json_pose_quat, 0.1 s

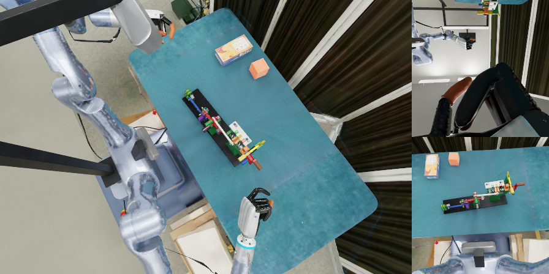R 361 -359 361, 81 18 -56, 8 91 41, 18, tips -35 96 111, -58 112 138, -43 77 79, -57 76 66, -73 78 56. L 332 305 402, 11 -99 -3, 99 11 1, 26, tips 13 94 119, 35 123 141, 30 83 80, 44 81 69, 59 84 56. Camera 197 -224 1051, 12 20 -97, 87 -50 0
{"right": {"position": [0.361, -0.359, 0.361], "rotation": [0.440, 0.133, 0.872, 0.168], "gripper": 0.018, "thumb": [-0.035, 0.096, 0.111], "index": [-0.058, 0.112, 0.138], "middle": [-0.043, 0.077, 0.079], "ring": [-0.057, 0.076, 0.066], "little": [-0.073, 0.078, 0.056]}, "left": {"position": [0.332, 0.305, 0.402], "rotation": [0.520, 0.481, 0.532, -0.464], "gripper": 0.026, "thumb": [0.013, 0.094, 0.119], "index": [0.035, 0.123, 0.141], "middle": [0.030, 0.083, 0.080], "ring": [0.044, 0.081, 0.069], "little": [0.059, 0.084, 0.056]}}

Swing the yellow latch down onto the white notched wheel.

{"done": true}
